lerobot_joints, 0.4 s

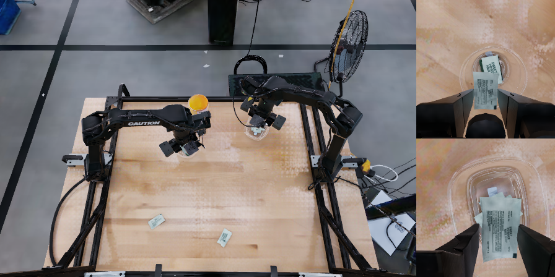R joints -39 105 77 -62 -1 -96, 212 -206 81, -1 0 -100, 56 83 0, 31. L joints 17 112 88 -66 0 71, 99 108 86, 1 0 -100, 57 -82 0, 31. Camera -295 4 1025, 41 1 -91, 1 -100 -1
{"right_j1.pos": -39.2, "right_j2.pos": 104.7, "right_j3.pos": 77.0, "right_j4.pos": -62.3, "right_j5.pos": -0.6, "right_j6.pos": -96.1, "right_grip.pos": 39, "left_j1.pos": 16.9, "left_j2.pos": 112.0, "left_j3.pos": 88.0, "left_j4.pos": -66.3, "left_j5.pos": -0.3, "left_j6.pos": 71.2, "left_grip.pos": 38}

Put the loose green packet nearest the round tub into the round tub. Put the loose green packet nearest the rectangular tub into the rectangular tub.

{"right_j1.pos": -40.7, "right_j2.pos": 106.5, "right_j3.pos": 74.8, "right_j4.pos": -58.3, "right_j5.pos": -0.5, "right_j6.pos": -97.9, "right_grip.pos": 34, "left_j1.pos": 18.6, "left_j2.pos": 114.3, "left_j3.pos": 86.9, "left_j4.pos": -62.9, "left_j5.pos": -0.5, "left_j6.pos": 73.0, "left_grip.pos": 32}
